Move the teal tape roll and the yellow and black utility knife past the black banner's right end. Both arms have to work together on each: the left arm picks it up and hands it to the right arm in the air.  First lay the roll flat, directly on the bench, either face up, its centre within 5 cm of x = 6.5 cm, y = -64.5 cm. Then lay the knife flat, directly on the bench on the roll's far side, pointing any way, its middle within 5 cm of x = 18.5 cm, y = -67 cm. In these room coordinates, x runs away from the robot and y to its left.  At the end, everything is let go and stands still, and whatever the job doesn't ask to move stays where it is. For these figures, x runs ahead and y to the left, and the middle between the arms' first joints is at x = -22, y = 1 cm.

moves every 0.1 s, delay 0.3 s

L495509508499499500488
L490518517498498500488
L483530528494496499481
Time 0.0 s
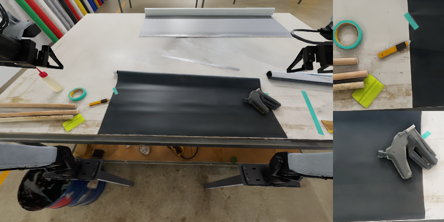C556 R613571332501589546600501496098 L392571339503588548600499494098

L477538533491493499486
L473544539489491499481
L471547541488490500487
L469548541487488500488
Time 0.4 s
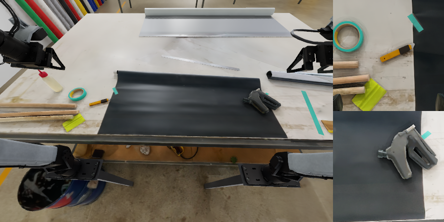C556 R613571332501589546600501496098 L389577346503589545600498496077

L468544543489487500493
L469541543492487501500
L471543541492486502500
L476543532493487502500
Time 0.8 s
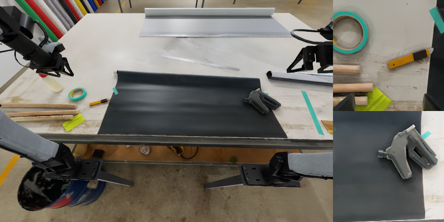C556 R613571332501589546600501496098 L382597358502596527600496505057

L480542527494488502500
L485532518497491502500
L488525515500493502500
L490511510502495502500
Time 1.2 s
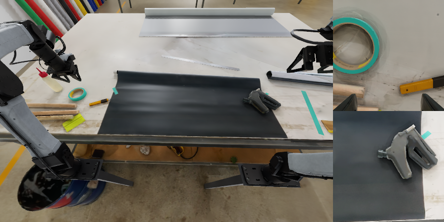C556 R613571332501589546600501496098 L375616369501599514599497516055

L493505504500496501500
L494504500499497501500
L494504500
L494503500
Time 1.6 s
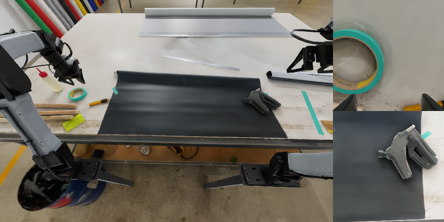C556 R613571332501589546600501496098 L373623373499599513598498521055

L494503500
L495503501
L496502501
L498500501
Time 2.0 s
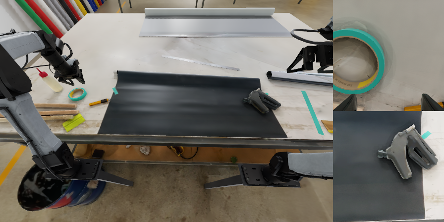C556 R613571332501589546600501496098 L373623373498599512598499522055

L499498502
L500498502
L500497502
L500498502
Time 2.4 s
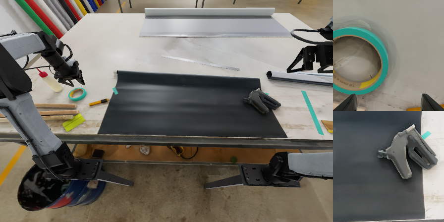C556 R613571332501589546600501496098 L372625373498599511597500523055

L500498502
L500498502
L500498501
L500498501
L500498501
L498511501
L496524502
L496537497
L499547491495500498500
L501546490494501498500
L502540490494501498500
L503531491495501498500
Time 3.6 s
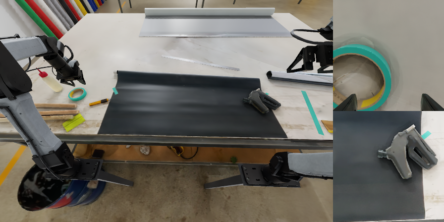C556 R613571332501589546600501496098 L369631377496598517597500524055

L503525492496501498500
L503519491496501498500
L503515490496501498500
L503512489496501498500
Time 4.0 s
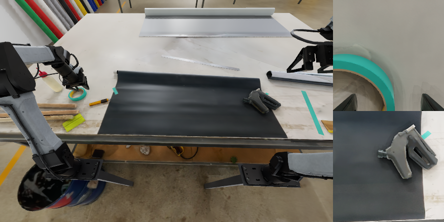C556 R613571332501589546600501496098 L369639377496599515597500524055

L503511490496501498500
L504511490496501498500
L504511490496501498500
L503509491497501499500
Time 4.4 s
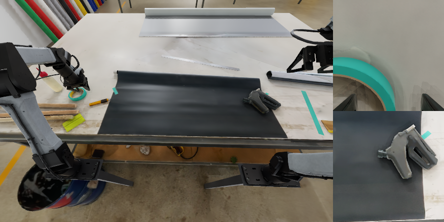C556 R613571332501589546600501496098 L369641377496599515597500524055

L502506495
L501502498
hold
hold
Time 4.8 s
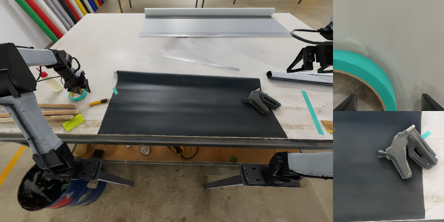C556 R613571332501589546600501496098 L370643375497599512597500524055

L500500500500500500460
L500499500500500500460
L500499501500500500467
L500499501500500500485
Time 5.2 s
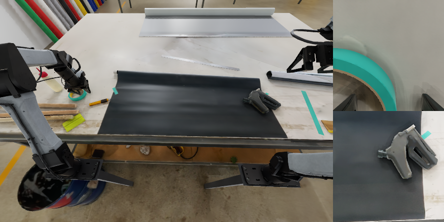C556 R613571332501589546600501496098 L370643374497599512597500524034

L500499501500500500489
L500499501500500500490
L500499501500500500490
R490504504500500501492 L500488501
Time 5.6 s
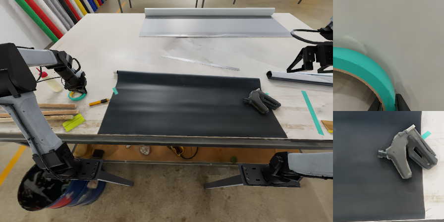C556 R613571332501589546600501496098 L370643374497599512597500524012

R480509508500500503492 L500477501
R464515513499499510488 L499457504
R455518516498499517491 L498438510505500500490
R448521518497499525487 L507421513510501493490
R441523520496498531491 L516410513514502486490
R436523519495497535488 L538413512518503478490
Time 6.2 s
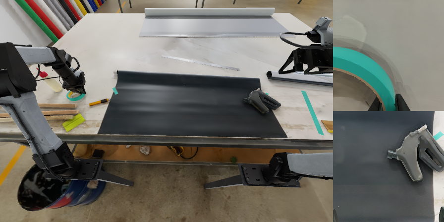C556 R606575335496589545600505499085 L371639371499600505597499524012

R433521518495496537492 L557417513522504473490
R432520516494496538488 L578434508521505468490
R431520515493495539491 L590447505519506466490
R431519513491494539491 L603459500515507463490
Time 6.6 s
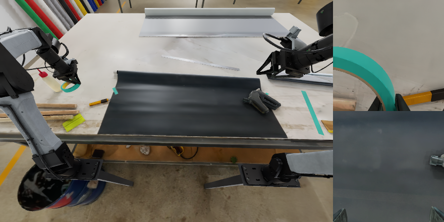C556 R590583343472586543595531502069 L376620372513599510596485523012

R432519511490494539495 L606466496511507462490
R433518509489493539500 L603468493508507462490
R434518507488493538500 L601466489506507462490
R435518505486492538500 L600463487504507462490
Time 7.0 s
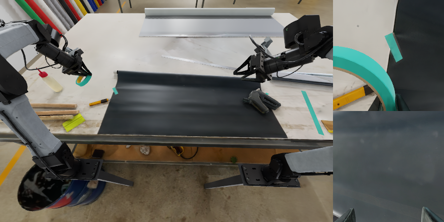C556 R572591351442571540579561506056 L400610375542587524588454512011

R436520503484491537500 L600461484501508463490
R438522502481491536500 L598461481497508463490
R440525501479490535500 L596463478494509464490
R443528500476490532500 L593465476490509465490
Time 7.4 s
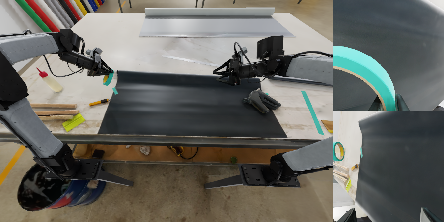C556 R552598360418543537551585514055 L430607377570566528569428499011

R446532501474490528500 L590467474486509466490
R455531502474492518500 L587471473482509468490
R461525505477494511500 L585482474477510471490
R476503507488497506500 L578498478473509478490
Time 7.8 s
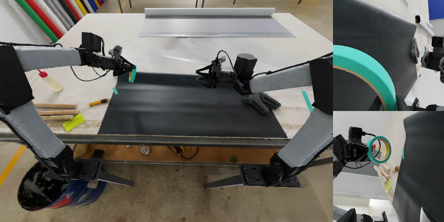C556 R532604365404509528515597518055 L461600378590535526540410485011

R486490508497499505500 L572505483473507483490
R494489506 L559501489478504490490
R495492506 L549489497486500493490
R495494505 L530478502495498495490
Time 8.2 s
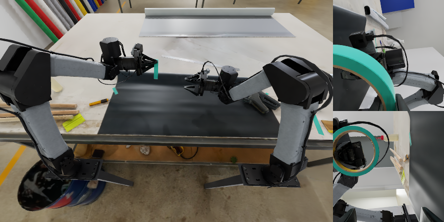C556 R522614364402504520503600497055 L489593373599506514508401487011

R495494505 L516476503500498495490
R496495504 L507481503501499497490
R497497502 L506484502502499497490
R499499501 L506484501502500497490
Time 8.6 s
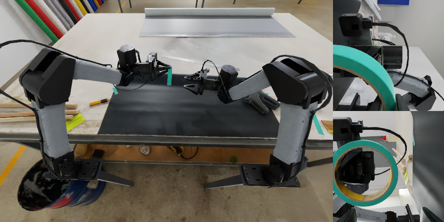C556 R521612365402502520502600497055 L503596370599504510503400503011

L506485501502500498490
L505487499
L504492498
L503496497
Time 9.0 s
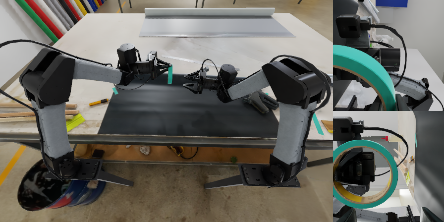C556 R521611366402501520501600498055 L504593371599502512502400503011

L501496498
L500497499
L500497500
L500497500
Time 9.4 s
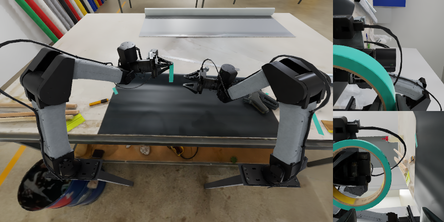C556 R521611366402501520501600498055 L505592371599501511501400502011

L500497500
hold
L499498500
L499498499
L500498499
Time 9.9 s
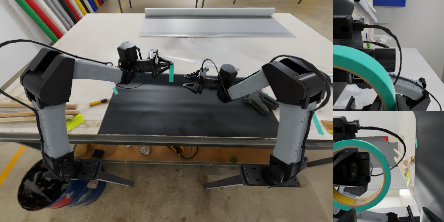C556 R521611366402501520501600498055 L505592371599501511501400503011

L499498499
L499498500
L500498499
R488500503 L499498499
R476499507500499501500 L499498500
R468500507
R466503507498499501500
R472503507497500501500
R476503507497501500500
R483503505497501500500
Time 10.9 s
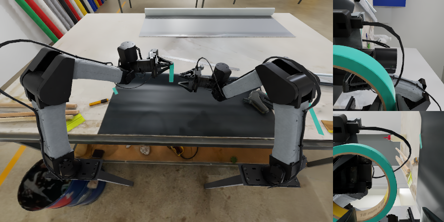C556 R513610368402499518499600501055 L505592371599501511501400503011

R487502504
R493503503497501499500
R496503502497501499500
R498502502
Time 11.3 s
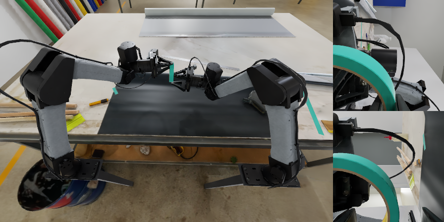C556 R505610369401498517498600501055 L505592371599501511501400503011

R499502501
R499502500
R499503500
R499503500
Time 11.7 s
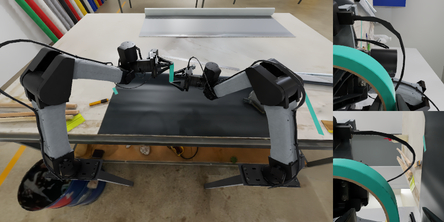C556 R504610370402498518498600500055 L505592371599501511501400503011

hold
hold
hold
R500500500500500500460
